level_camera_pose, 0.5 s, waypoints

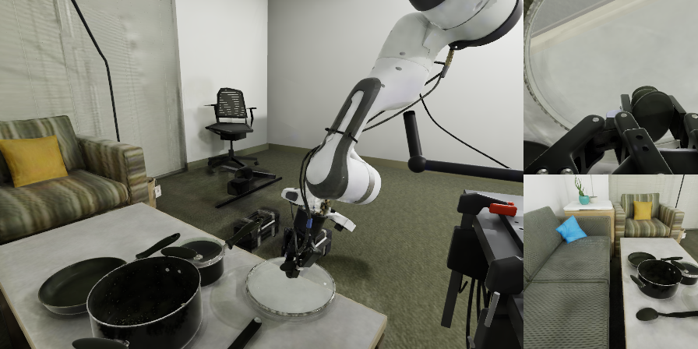R 78 453 653, -31 94 -14, 42 1 -91, 35. Camera 516, 0 29 96, 100 0 0
R519613413469594486542501409035

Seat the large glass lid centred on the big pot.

R513582411469594487538499407000
